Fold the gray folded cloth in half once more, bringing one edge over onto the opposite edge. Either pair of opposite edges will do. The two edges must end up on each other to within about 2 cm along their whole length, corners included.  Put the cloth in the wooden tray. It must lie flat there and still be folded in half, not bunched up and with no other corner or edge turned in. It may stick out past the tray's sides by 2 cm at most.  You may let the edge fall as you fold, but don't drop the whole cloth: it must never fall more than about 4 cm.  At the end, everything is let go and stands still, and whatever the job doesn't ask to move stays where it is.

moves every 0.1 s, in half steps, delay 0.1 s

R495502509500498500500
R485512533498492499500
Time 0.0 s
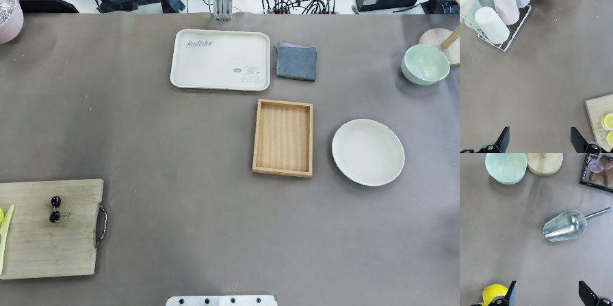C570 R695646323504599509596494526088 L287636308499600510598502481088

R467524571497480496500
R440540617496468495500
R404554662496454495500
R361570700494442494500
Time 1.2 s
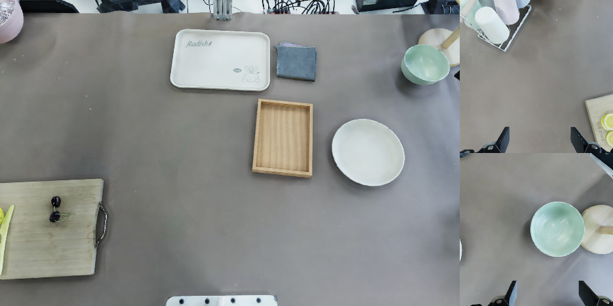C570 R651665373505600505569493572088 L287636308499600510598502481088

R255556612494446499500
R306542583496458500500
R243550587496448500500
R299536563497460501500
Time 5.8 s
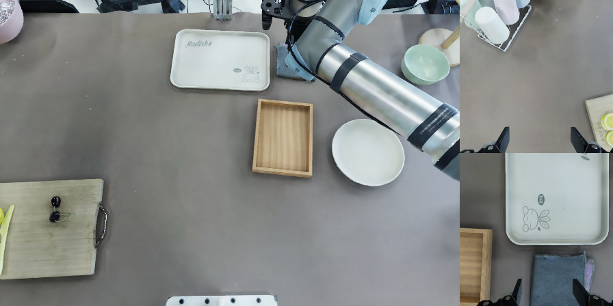C570 R545680392500600501505499600060 L287636308499600510598502481088

R506508497507502499467
R506508497507502499479
R506508497507502499479
R507508495507502499489
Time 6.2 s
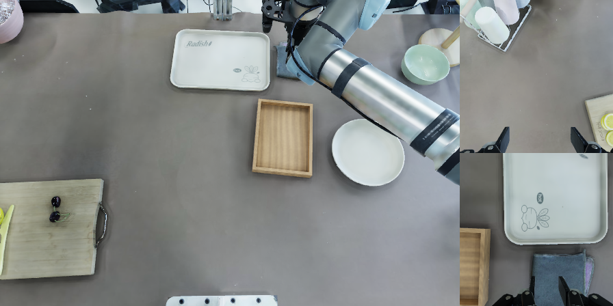C570 R546681392501600505506495600029 L287636308499600510598502481088

R507508495507500499500
R507508495507500499500
R506506497507500499500
R506506497507502499500
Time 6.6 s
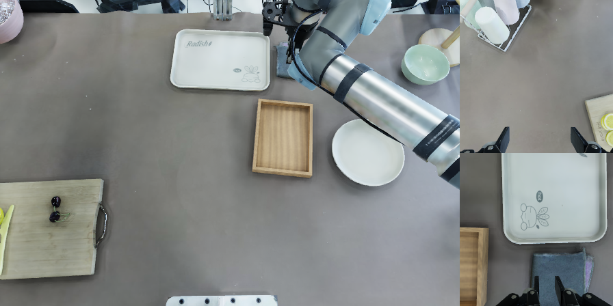C570 R547682392501600508506492600027 L287636308499600510598502481088

R506506497507502499500
R506508497507502499500
R506508497507502499500
R506508497507502499500
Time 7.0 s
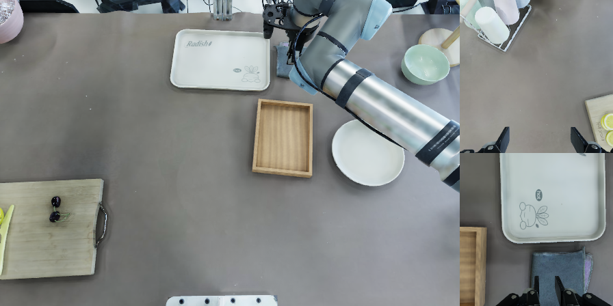C570 R547682391501599511507489599027 L287636308499600510598502481088

R507508495507500499500
R507508495507500499500
R507508495507500499500
R506508497507502499500
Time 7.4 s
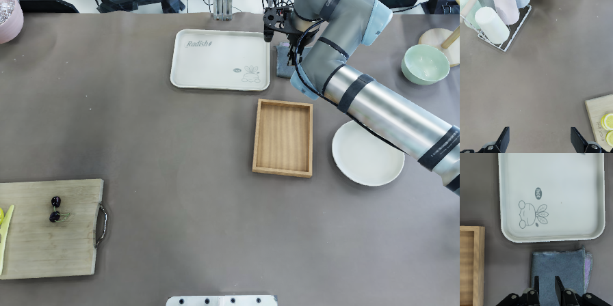C570 R548683391502599514507486599027 L287636308499600510598502481088

R505508496507502499500
R505506496507502499500
R505506496507502499500
R506506497507502499500
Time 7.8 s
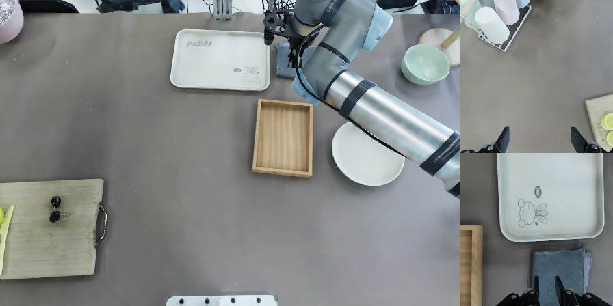C570 R548684391502599517508483598027 L287636308499600510598502481088

R506506497507502499500
R507508495507500499500
R507508495507500499500
R507508495507500499500
